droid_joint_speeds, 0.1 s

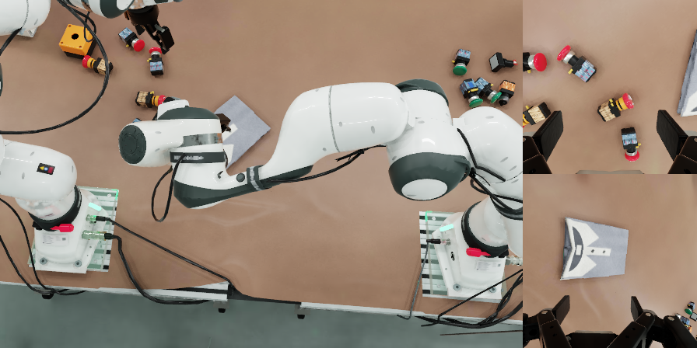R joints 79 47 13 -65 -35 89 44, 159 137 184, 42 -32 -85, 67 -53 53, 85. L joints -7 -8 -16 -140 -5 132 16, 428 331 201, 0 0 -100, -62 -79 0, 89. Camera -303 15 1217, 35 1 -94, 6 -100 1

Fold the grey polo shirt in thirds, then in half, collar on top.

[0.01, 0.00, 0.00, 0.02, 0.01, -0.03, 0.00, 0.01, 0.00, 0.00, 0.00, 0.00, 0.00, 0.00, 0.00, 0.00]
